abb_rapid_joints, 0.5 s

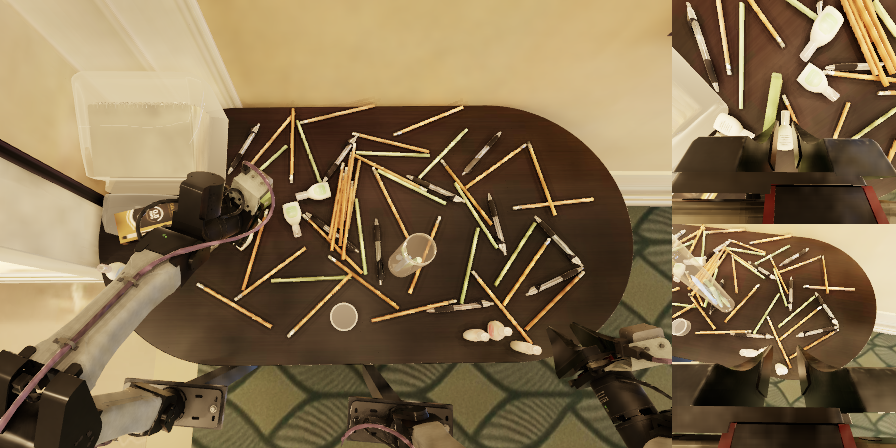R joints -76 95 74 -73 -64 -93, 202 -472 169, 87 24 -44, 27 -96 -1, 37. L joints -14 97 58 -14 11 17, 381 109 57, 53 -34 -78, -57 -82 -2, 22. Camera 195 -85 822, 24 2 -97, 8 -100 0
T_ROB_R: MoveAbsJ [-75.9,94.7,74.5,-73.1,-63.9,-93.1], vmax, fine, tool0;
T_ROB_R: g_MoveTo 37.0;
T_ROB_L: MoveAbsJ [-14.2,96.7,57.7,-13.6,11.5,17.0], vmax, fine, tool0;
T_ROB_L: g_MoveTo 21.6;

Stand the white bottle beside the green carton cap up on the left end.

T_ROB_R: g_MoveTo 37.2;
T_ROB_L: MoveAbsJ [-14.2,102.1,58.7,-13.5,11.6,17.5], vmax, fine, tool0;
T_ROB_L: g_MoveTo 22.3;
